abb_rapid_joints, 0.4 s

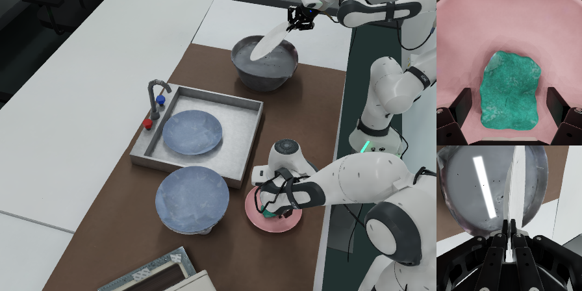R joints 15 -53 -34 -150 -35 133 -81, 416 -576 296, 51 -11 -85, 85 -6 52, 6. L joints -17 -5 -33 -148 -3 144 -95, 313 98 18, 0 0 -100, 78 -62 0, 82. Camera 301 799 1192, 19 -60 -77, -96 -29 0
T_ROB_R: MoveAbsJ [14.5,-53.2,-33.9,-150.4,-35.5,133.3,-81.2], vmax, fine, tool0;
T_ROB_R: g_MoveTo 5.9;
T_ROB_L: MoveAbsJ [-16.5,-5.0,-33.3,-147.7,-3.4,144.4,-94.9], vmax, fine, tool0;
T_ROB_L: g_MoveTo 82.2;

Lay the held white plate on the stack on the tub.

T_ROB_R: MoveAbsJ [15.2,-48.4,-34.2,-150.0,-34.7,133.5,-77.3], vmax, fine, tool0;
T_ROB_R: g_MoveTo 0.0;
T_ROB_L: MoveAbsJ [-17.2,-8.0,-32.6,-147.0,-5.8,141.0,-93.1], vmax, fine, tool0;
T_ROB_L: g_MoveTo 82.0;
